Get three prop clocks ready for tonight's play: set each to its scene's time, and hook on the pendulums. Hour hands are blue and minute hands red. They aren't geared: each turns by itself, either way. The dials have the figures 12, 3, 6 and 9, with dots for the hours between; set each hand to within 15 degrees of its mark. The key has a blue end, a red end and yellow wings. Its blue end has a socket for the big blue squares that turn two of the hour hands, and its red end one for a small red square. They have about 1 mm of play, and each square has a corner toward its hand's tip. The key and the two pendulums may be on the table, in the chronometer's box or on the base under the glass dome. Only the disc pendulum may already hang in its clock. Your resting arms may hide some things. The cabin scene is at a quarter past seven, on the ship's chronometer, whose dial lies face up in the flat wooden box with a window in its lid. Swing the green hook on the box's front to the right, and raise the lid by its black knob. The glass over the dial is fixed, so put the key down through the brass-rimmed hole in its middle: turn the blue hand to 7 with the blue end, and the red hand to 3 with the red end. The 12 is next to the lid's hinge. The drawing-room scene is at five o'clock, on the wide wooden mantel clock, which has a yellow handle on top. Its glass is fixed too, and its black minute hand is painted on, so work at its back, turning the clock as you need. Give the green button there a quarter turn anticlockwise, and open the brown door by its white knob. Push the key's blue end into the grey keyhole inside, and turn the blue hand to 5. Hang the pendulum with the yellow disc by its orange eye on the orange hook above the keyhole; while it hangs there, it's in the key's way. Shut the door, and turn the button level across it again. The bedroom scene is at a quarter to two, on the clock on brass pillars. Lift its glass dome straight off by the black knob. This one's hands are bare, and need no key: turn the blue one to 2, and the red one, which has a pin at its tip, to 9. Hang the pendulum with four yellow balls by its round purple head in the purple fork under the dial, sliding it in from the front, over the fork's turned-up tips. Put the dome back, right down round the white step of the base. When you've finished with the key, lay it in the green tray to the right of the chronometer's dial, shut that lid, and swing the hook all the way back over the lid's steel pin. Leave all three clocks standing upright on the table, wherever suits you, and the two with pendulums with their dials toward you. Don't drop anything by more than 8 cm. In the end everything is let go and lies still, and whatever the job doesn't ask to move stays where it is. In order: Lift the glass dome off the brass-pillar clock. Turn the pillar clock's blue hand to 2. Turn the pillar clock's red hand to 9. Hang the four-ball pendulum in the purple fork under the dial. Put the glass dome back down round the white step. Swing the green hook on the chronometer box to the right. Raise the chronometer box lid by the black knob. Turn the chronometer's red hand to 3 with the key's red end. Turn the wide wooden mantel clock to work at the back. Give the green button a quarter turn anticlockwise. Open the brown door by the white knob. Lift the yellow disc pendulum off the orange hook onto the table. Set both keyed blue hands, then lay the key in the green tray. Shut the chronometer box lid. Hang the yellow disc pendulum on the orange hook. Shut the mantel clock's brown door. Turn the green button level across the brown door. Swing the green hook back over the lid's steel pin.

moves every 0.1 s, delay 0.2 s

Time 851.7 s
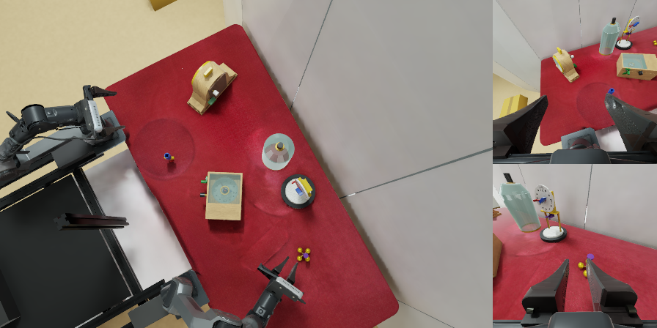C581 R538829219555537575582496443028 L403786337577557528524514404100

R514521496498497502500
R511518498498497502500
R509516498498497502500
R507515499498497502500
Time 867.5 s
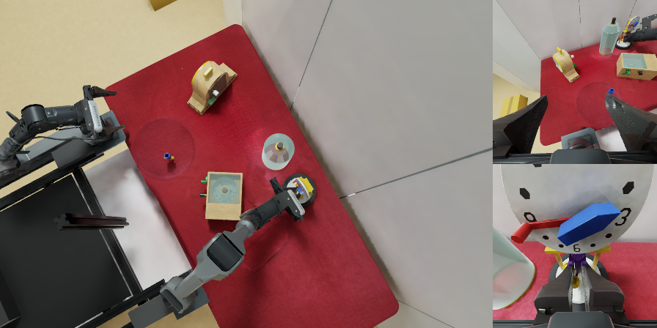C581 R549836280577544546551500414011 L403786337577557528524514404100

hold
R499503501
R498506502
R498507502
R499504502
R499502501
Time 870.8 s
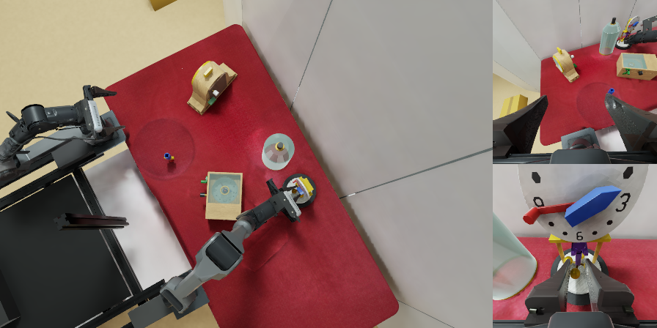C581 R543838278576546546552499415023 L403786337577557528524514404100

R463451504505490499500
R471442522506486498508
R478442536506484498508
R482441540505483497507
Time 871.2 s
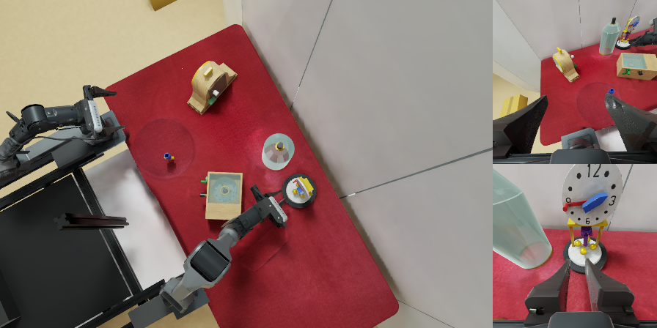C581 R529829277570547553559502420027 L403786337577557528524514404100

R483437540504483496500
R484435538504484494506
R485435537503485494505
R493450532502489494505
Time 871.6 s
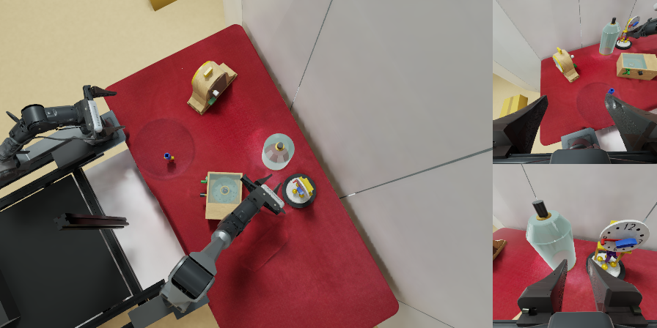C581 R522813290559545567574504432036 L403786337577557528524514404100

R500464526502493495500
R504476520502496496500
R505481516502497497500
R504486513501497497500
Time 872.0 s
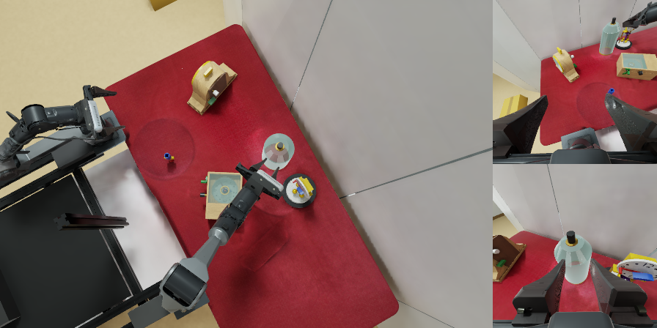C581 R520802298554543573580502440041 L403786337577557528524514404100

R504488511501498497500
R504488510501498497500
R504487510502498497500
R505487510502498497500
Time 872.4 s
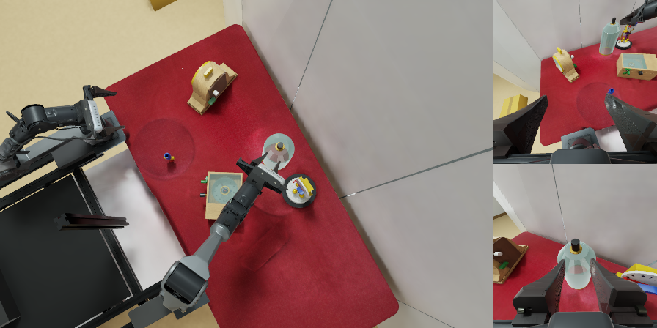C581 R521800302552543574581501442041 L403786337577557528524514404100

R504487510502499497500
R503489507502499497500
R503490504502500498500
R503490502
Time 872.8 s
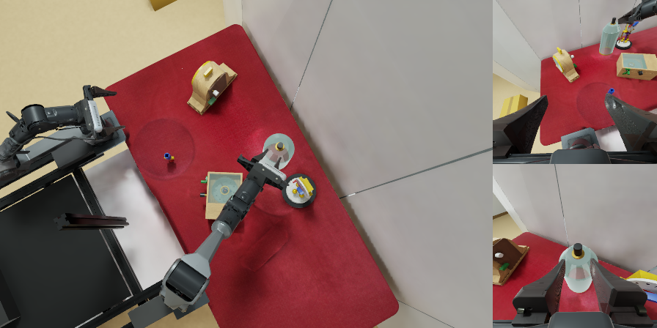C581 R521799305551543575583500443041 L403786337577557528524514404100

R504490502502500498500
R504490502502500498500
R504490502503500498500
R503492501502500498500
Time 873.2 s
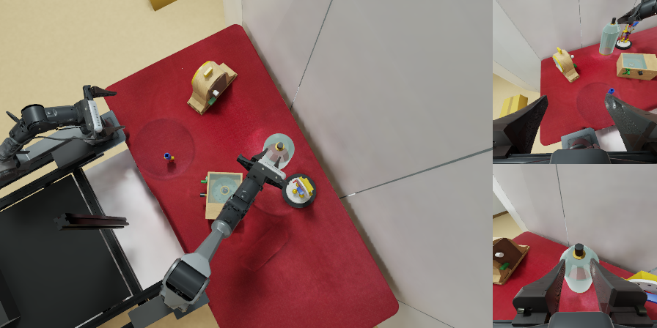C581 R521799305551543575583500444041 L403786337577557528524514404100

R503493501
R502494501
R502495500
R501497500
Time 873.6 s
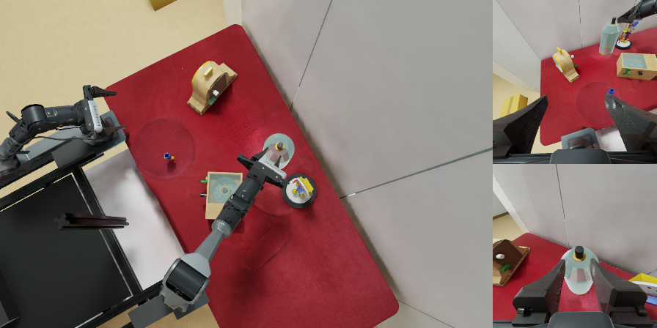C581 R522798306551542575583500444041 L403786337577557528524514404100

R500498500
hold
hold
R507501504
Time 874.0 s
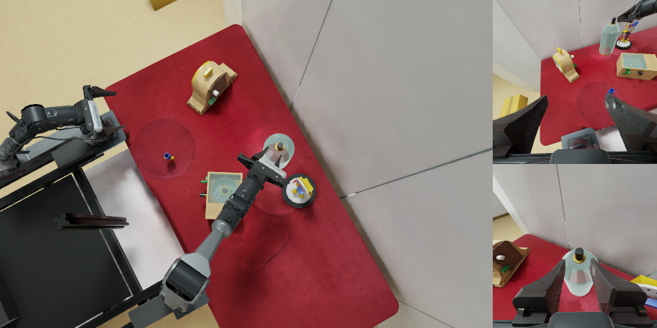C581 R522797306551541575583500444041 L403786337577557528524514404100

R512502508501501499500
R514505509
R512509509
R509510508
R506508506
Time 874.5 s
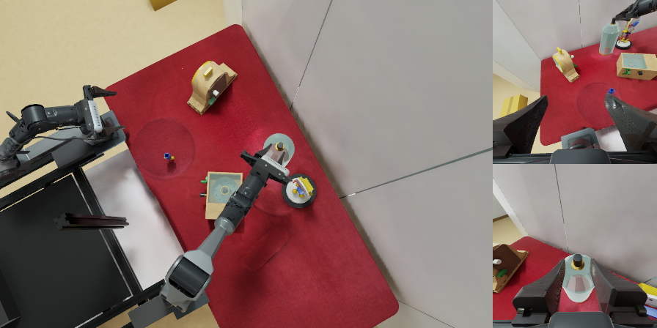C581 R525797308552539576583499444041 L403786337577557528524514404100

R505508505
R505509505
R505509504
R505509505
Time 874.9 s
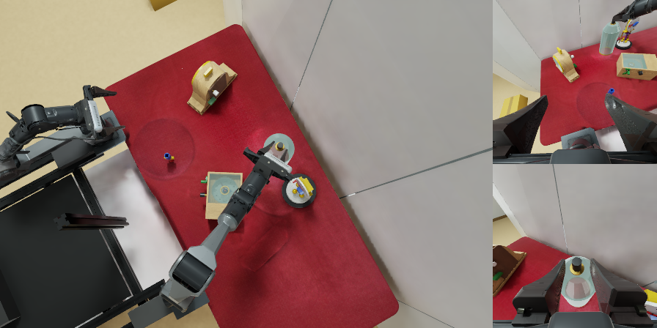C581 R527798311552539576583499444041 L403786337577557528524514404100

R505509505
R504508505
R503507503
R502505501
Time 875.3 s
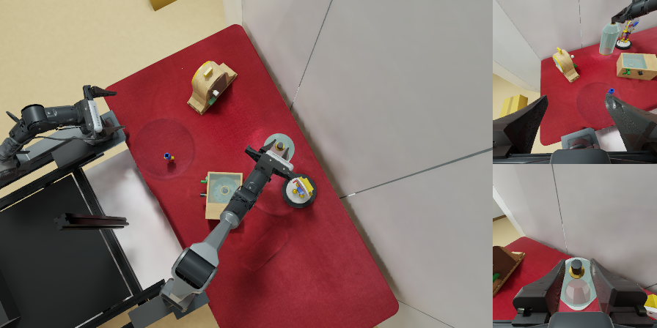C581 R528799312552539576583499444041 L403786337577557528524514404100

R501505500
R501505500
R501505500
R501504500
R501503500
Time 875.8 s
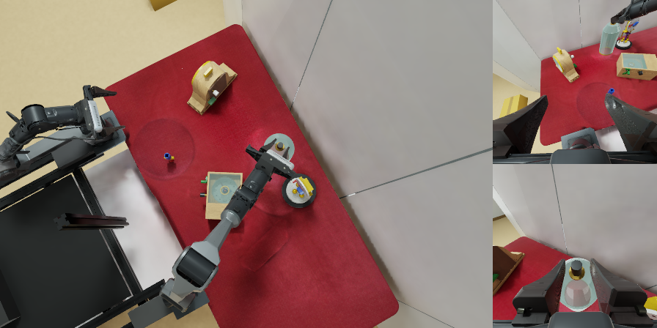C581 R528800313552539576583499444041 L403786337577557528524514404100

hold
hold
hold
R500500500500501500460
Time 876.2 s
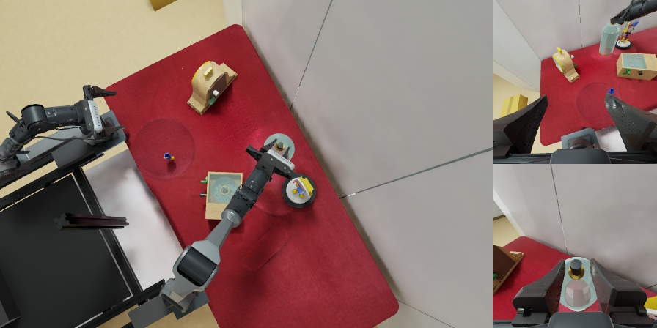C581 R528801313552540575582499443041 L403786337577557528524514404100

R500500500500501500460
R499500500500500500474
R500500499500500501482
R500500499500501501482
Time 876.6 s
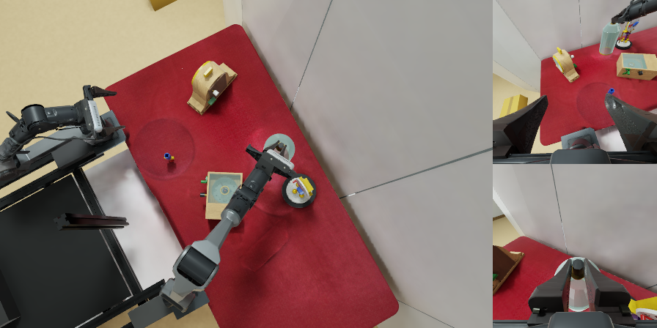C581 R528801313552540575582499443019 L403786337577557528524514404100

R500500499500501501482
hold
hold
hold
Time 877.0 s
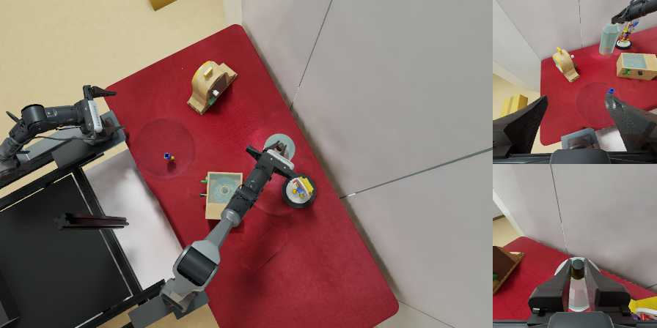C581 R528801313552540575582499443019 L403786337577557528524514404100

hold
R498485500 L519489501499505498495
R497469500501499499490 L538477502497509495495
R498462499 L548473501497511493493
R500454501503500498490 L549473498497511492495
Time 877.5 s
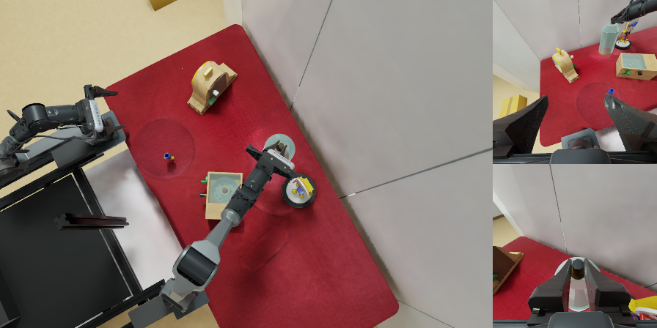C581 R528801312552543574582500443019 L407784338578557524520513403096

R503447503505500496490 L544477497497509493500
R508435504507500494490 L543481495498508493495
R513424504509501492490 L543483493498508494495
R516418503509502492490 L544485492498508494500
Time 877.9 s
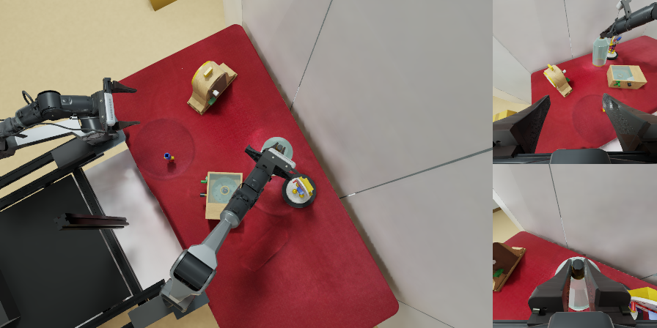C581 R527797311549550571582501443019 L422777337584553513510508401089

R515416500509502492490 L544487489498508494494
R513417496509502492490 L544489487497507494495
R510420495508502492490 L543490486497506494500
R507421492507501492490 L543493485497505495495
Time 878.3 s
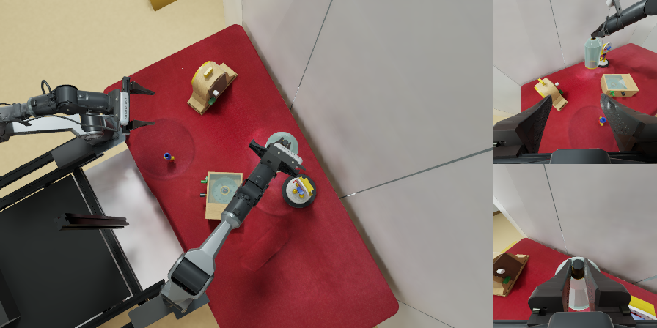C581 R531782312551549571581501441019 L436774333587549502499505400082

R505421490507501493490 L542495482498505495495
R504421489508502492490 L541497482498505495500
R503422486508502492490 L540499479498506494495
R502424483508502493490 L539502476498506494495
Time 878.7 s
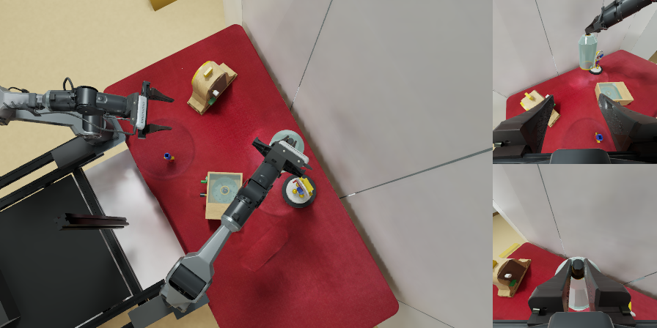C581 R533770310551550570581501441019 L447774329589546496494503400078

R502427481508502492490 L536502475498506495500
R506438477508504492490 L534504473499506495495
R510448474508505492490 L533506471499505495495
R513456473507506492490 L532507471498505495500
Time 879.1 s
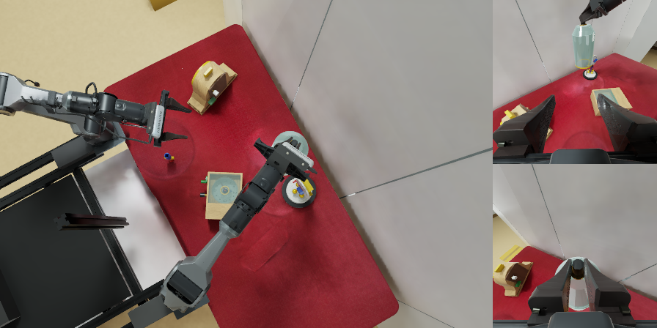C581 R534756304553549569579500439019 L460776320590542488486502401071

R516461471507507493490 L529510470499504495500
R516464470507507492490 L526511468499504495500
R516466471507507492490 L524512469499504495500
R516468471507507492490 L523514468499505495492
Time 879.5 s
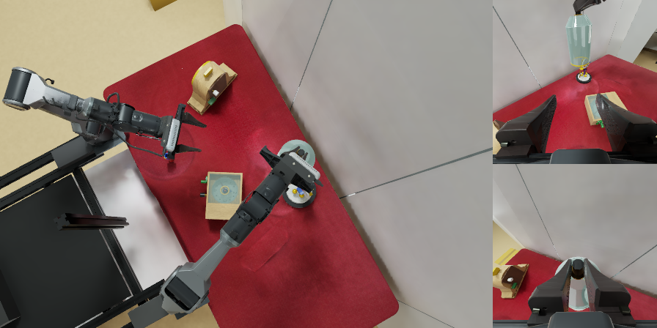C581 R538754297557549566575500434019 L468781311590540482480501402069

R516467472507507492490 L521513467499505495492
R515466475507507491490 L518512469499505495500
R511465481507505491490 L514507476499504496500
R510468483507505491490 L509502486499502497500
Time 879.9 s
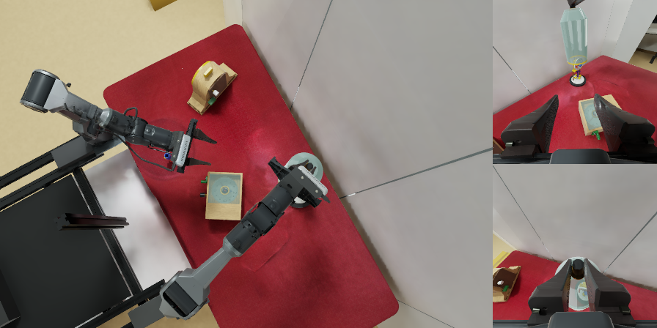C581 R544754287562551560569500428019 L476788300590537477474501403061

R510470483507504490490 L505498493
R509471484507504490490 L503497496
R507473490507503490490 L502497498
R504473496507501490490 L502497498
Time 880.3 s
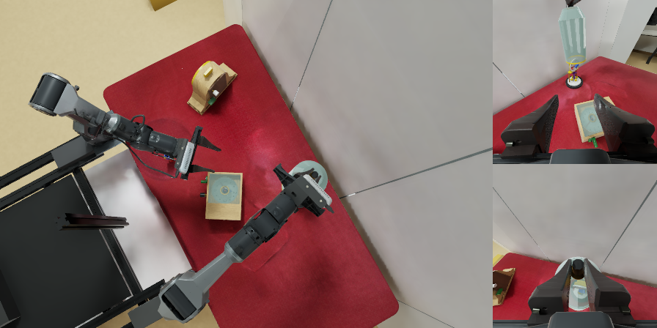C581 R546755282564551557566500425019 L477790297590535475473501404061

R501473500507500490490 L502497498
R500473501507500490490 L502497498
R500472501507500490490 L501498498
R500472502507500490490 L501498499
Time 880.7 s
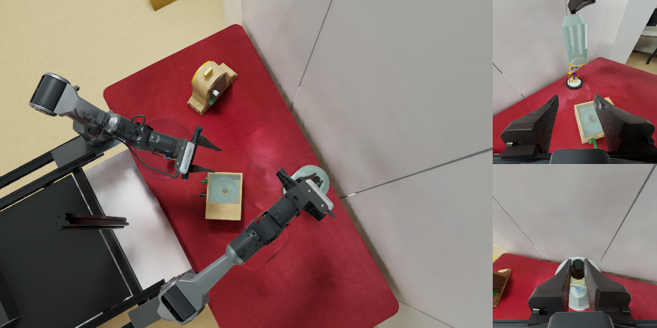C581 R548759280565551556565500424019 L478789297591534475473501404061

R500472502507500491490
R500472502506500491490
R500471502506500492490
R500471502506500492490
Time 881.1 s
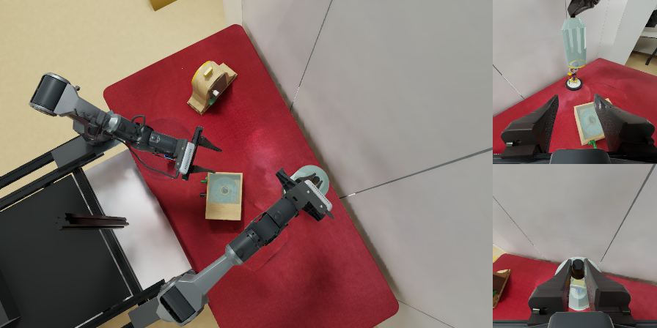C581 R548759280566550556565500424019 L478788296591534475473501404061

R500470502506499491490
R500470502506499491490
R500472502505500492490
R500478501504500494490
